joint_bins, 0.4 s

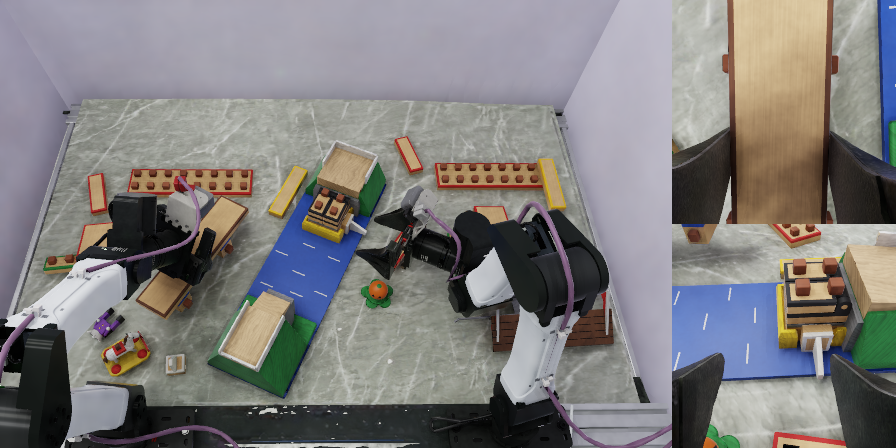R joints 15 108 24 76 -47 -5, 331 -93 89, 47 88 -9, 88 -47 -1, 78. L joints -7 73 33 -12 18 17, 300 230 73, 59 -38 -71, -52 -86 3, 64. Camera -189 9 974, 52 -4 -85, -2 -100 3

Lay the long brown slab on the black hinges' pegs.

128 128 128 128 128 128 229 104 121 180 66 106 102 68
